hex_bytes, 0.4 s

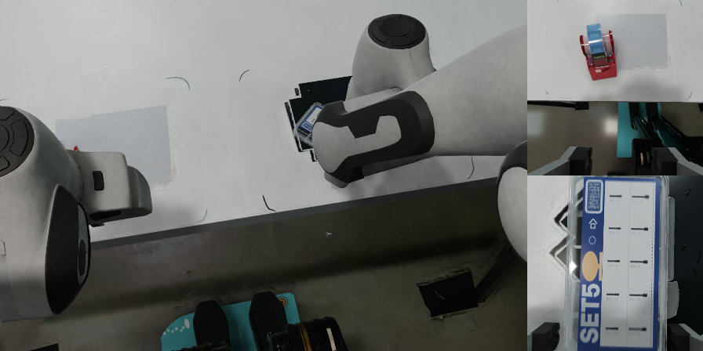R 159 889 537, -1 100 0, 58 1 82, 78. L -231 725 338, -4 98 20, 98 0 19, 41. Camera 905, 0 87 49, 100 0 0

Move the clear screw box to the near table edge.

7F98037FF80080080000080080080080080080075F
